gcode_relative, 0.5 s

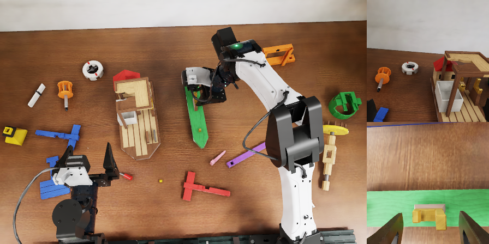R 434 -35 85, -7 48 -87, 100 9 -3, 47. L 246 251 196, 100 0 -8, 1 -100 9, 95. Camera 19 32 914, 37 -2 -93, -4 -100 0

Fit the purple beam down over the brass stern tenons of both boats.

T1 G91 G1 X-8.5 Y-16.9 Z50.8 A-2.5 B0.4 C-4.3 S42.3
